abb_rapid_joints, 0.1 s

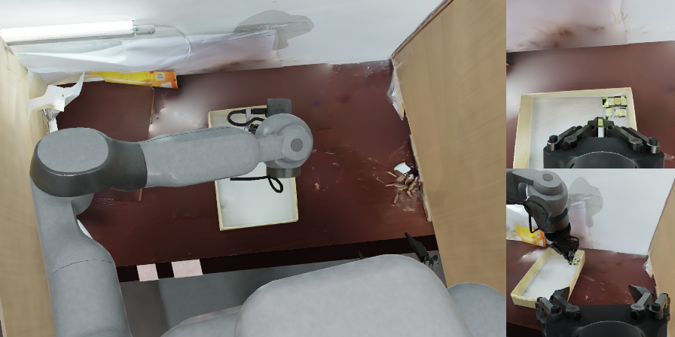R joints 9 -70 -146 140 6 29 10, 125 -219 222, 85 13 -51, 14 -99 -2, 89. L joints -8 -84 82 -86 -135 5 -70, 419 -81 34, 35 2 -94, -17 -98 -9, 8. Camera 123 16 1340, 16 -4 -99, -23 -97 0
T_ROB_R: MoveAbsJ [9.5,-70.5,-146.5,140.4,5.9,28.5,9.8], vmax, fine, tool0;
T_ROB_R: g_MoveTo 89.4;
T_ROB_L: MoveAbsJ [-8.0,-83.8,82.4,-85.8,-135.0,5.0,-70.0], vmax, fine, tool0;
T_ROB_L: g_MoveTo 8.4;

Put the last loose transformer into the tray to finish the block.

T_ROB_L: MoveAbsJ [-7.8,-84.1,82.5,-84.0,-134.7,6.0,-69.0], vmax, fine, tool0;
T_ROB_L: g_MoveTo 3.5;
